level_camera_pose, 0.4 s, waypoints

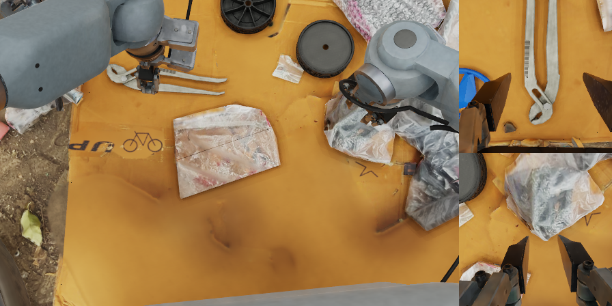R 220 1051 254, 0 100 0, 65 0 -76, 29. L -133 1119 348, 2 100 1, -14 1 -99, 69. Camera 1193, 0 99 17, 100 0 0
R555763314500600500565500424029 L467780337502600501486501401069

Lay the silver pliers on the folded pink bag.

R555763314500600500565500424030 L467787339501600501486501401069
